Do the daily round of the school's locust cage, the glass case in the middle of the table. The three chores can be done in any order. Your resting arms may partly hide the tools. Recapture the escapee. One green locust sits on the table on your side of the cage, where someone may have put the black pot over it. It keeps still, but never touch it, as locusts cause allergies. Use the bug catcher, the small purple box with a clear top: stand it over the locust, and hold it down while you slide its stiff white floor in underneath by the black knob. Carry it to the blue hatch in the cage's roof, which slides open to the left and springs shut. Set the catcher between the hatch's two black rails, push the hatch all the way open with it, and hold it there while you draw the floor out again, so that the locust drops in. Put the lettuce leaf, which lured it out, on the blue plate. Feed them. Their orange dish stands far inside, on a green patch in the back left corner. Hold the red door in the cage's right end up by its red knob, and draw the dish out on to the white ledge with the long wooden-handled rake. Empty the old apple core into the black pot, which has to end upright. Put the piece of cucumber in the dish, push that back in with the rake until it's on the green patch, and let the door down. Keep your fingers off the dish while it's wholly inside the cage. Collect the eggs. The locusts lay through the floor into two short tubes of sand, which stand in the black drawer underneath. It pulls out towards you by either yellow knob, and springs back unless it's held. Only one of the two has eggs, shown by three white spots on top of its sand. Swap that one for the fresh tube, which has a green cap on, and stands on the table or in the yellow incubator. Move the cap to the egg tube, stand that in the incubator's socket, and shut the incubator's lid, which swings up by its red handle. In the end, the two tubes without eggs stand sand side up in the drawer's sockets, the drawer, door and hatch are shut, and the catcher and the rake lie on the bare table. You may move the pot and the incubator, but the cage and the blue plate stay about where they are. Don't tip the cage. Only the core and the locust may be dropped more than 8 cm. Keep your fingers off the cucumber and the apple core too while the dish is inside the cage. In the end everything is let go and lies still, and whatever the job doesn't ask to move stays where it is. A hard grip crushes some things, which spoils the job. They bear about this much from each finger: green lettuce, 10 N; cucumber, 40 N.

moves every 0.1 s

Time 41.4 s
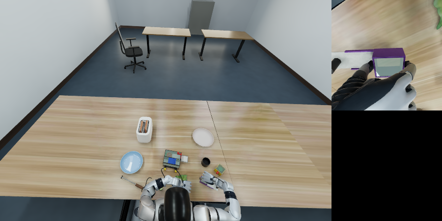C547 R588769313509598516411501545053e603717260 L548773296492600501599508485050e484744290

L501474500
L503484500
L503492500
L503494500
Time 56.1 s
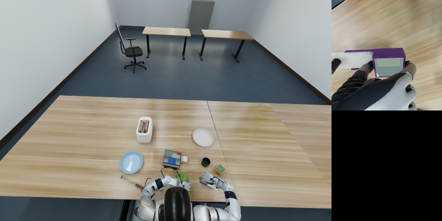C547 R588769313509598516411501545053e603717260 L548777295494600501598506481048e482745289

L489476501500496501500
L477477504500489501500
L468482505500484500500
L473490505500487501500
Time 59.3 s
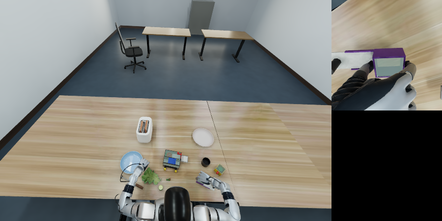C547 R580769313510598515411502545053e602719259 L469767335492600495535508594047e450736269

R459494503501501502490 L464501521500484503500
R456495502 L463501522500483503500
R469496501 L473501515500488503500
R468497500 L472501515499487503500
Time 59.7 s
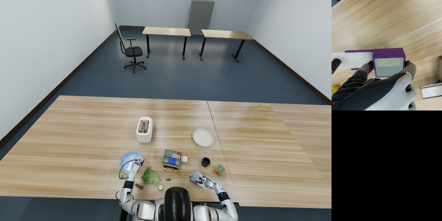C547 R568768315509598516411501546053e601724260 L460767342492599494519508598047e451736275

R465499499 L469501518499486503500
R456498500 L465500522500484503500
R456500499500500501490 L467509517499486503500
R455501498 L471517513499488503500
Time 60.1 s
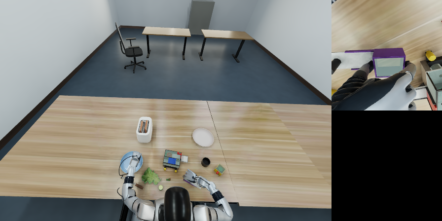C547 R554768315509598517412500547053e597730263 L452768350493600493504507600047e453734281

R459502498 L475520510498490503500
R460502498 L482523505499493504500
R460504499500501499490 L487525501499497504500
R462504498 L491524498499499503500
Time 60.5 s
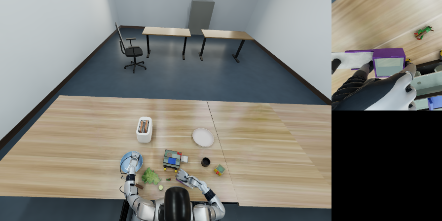C547 R540768316507598516412499548053e590738267 L449777352493599492497507600047e456735284

R462505498 L492515498498499503500
R461506498 L494507499499500503500
R465505498 L494503499499500503500
R467508499 L494501499500500503500
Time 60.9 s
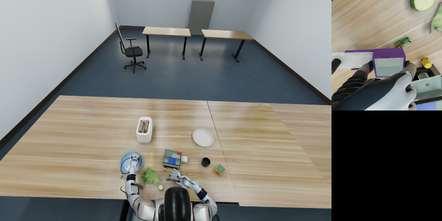C547 R528770316508598516413499549053e582744271 L448780352493599492496508600047e457735285

R463508499 L495500500
R467506498 L495499500
R484504498 L494499499499500503516
R494501498 L494499499499500503516
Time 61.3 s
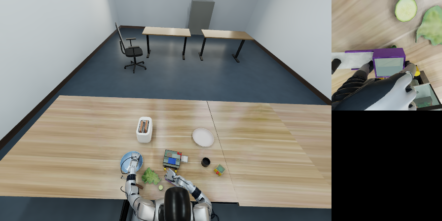C547 R520772317509598515413500549053e575747273 L448780352493599492496508600053e457735285

R494498498 L494499499499500503509
R494497498 L495499499
R494497498 L497499500
R495497498 L498499500
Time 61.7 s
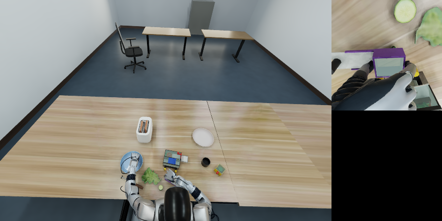C547 R519772316509598516413500549053e575747274 L447780352491599492496508600057e456735285

R497498499
R498498500 L500495500
L500490500
L500479500
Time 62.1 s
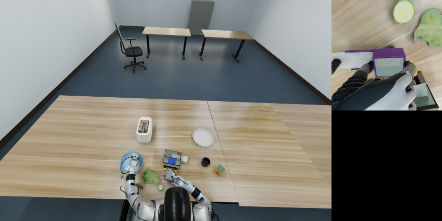C547 R519772316509598517412500548053e575747274 L447778352489599491497508600057e456735285

L501472499
L507466495500503499500
L514464491500506498500
L522472486500510498506
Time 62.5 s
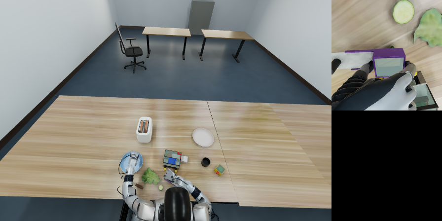C547 R519772316509598517412500548053e575747274 L449767350488599491501509600058e452733282

L526480486501513498506
L524487487501512499500
L517491490501508499500
L514493492501506499500
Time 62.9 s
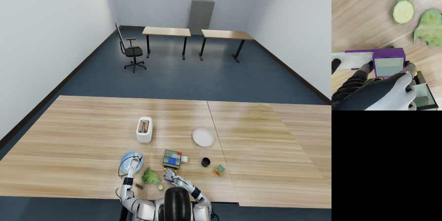C547 R519772316509598517412500548053e575747274 L456763346488599493514509599061e450733278

L511494492501505499500
L509494493500505499500
L508495494500504498500
L507496494500503498500
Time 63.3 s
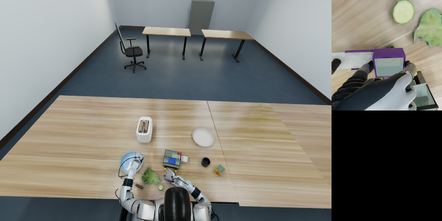C547 R519772316509598517412500548053e575747274 L460761344487599494520509598061e450733276

L506497494500503499500
L506497494500503499500
L505497495500503499500
L503498496
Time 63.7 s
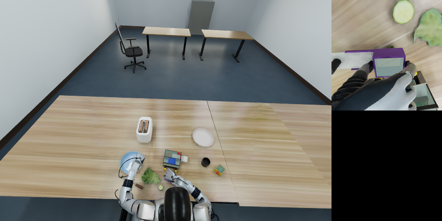C547 R519772316509598517412500548053e575747274 L462760342487599494524509597061e449733275

L501499498
L499500498
L499500498
L499500498
hold
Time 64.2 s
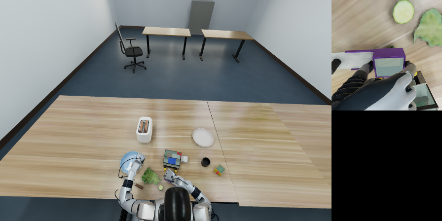C547 R519772316509598517412500548053e575747274 L462760342488599494525509597061e449733275

hold
hold
hold
hold
R501505499
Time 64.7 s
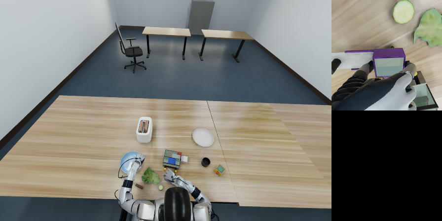C547 R519772316509598517412500548053e575747274 L462760342488599494524508597061e449733275

R501509498500499500490
R501513498
R501514499
R501514499 L511503490500506499500
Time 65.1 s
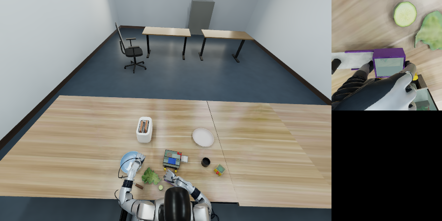C547 R519775316508598517412499547053e575747273 L462760341488599494525509597061e449734274

R501513499 L522506480501513497500
R501510499 L521503483501512497500
R501508500 L523501484502513497500
R500509500 L526503481502515497500
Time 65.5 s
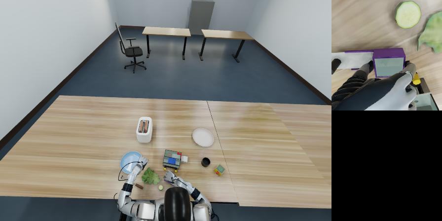C547 R519778316509598517412500547053e575747272 L468762335491599495536508593061e449735270

R500508499 L525505479501515497500
R500507499 L527505479502516497506
R500506499 L529507478502517496506
R500505499 L527508478501515497500
